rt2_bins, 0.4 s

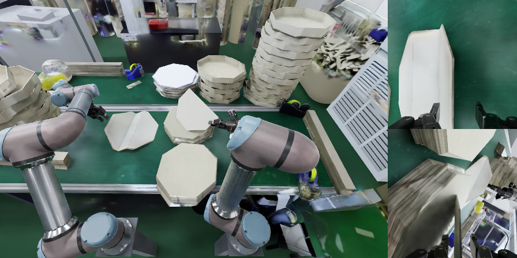R 583 -175 174, 42 84 -33, -31 48 82, 33. L 667 545 121, -6 -53 -85, 10 84 -53, 52. Camera -116 -54 970, 63 -1 -77, 0 -100 1

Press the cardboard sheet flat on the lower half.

0 117 111 141 116 132 135 158 128 128 128 128 128 128 102
